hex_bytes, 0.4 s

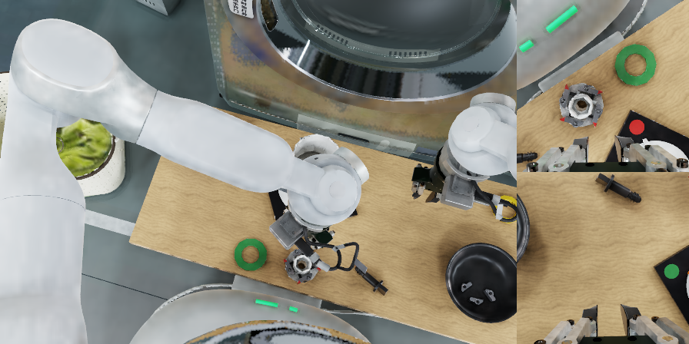R 308 951 271, 0 100 0, -96 0 27, 22. L 84 961 200, -1 100 -1, -66 0 75, 25. Camera 1264, 0 95 32, 100 0 0

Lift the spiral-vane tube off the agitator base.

800800800800800800C66675A1A5ED7F380F59ABC2
